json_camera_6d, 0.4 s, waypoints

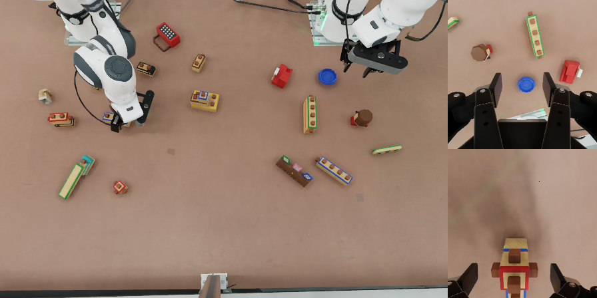R -370 -116 1090, -27 26 93, -22 92 -33, 88. L 371 -221 838, -1 32 95, -94 -32 10, 52. Camera 1050, 2 -32 -95
{"right": {"position": [-0.370, -0.116, 1.090], "rotation": [0.938, 0.289, 0.191, -0.217, 0.920, -0.325], "gripper": 0.088}, "left": {"position": [0.371, -0.221, 0.838], "rotation": [-0.339, 0.890, -0.307, -0.941, -0.324, 0.099], "gripper": 0.052}}

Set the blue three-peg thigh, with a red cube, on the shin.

{"right": {"position": [-0.369, -0.115, 1.089], "rotation": [0.938, 0.289, 0.189, -0.217, 0.920, -0.327], "gripper": 0.048}, "left": {"position": [0.371, -0.221, 0.838], "rotation": [-0.339, 0.890, -0.307, -0.941, -0.324, 0.099], "gripper": 0.052}}
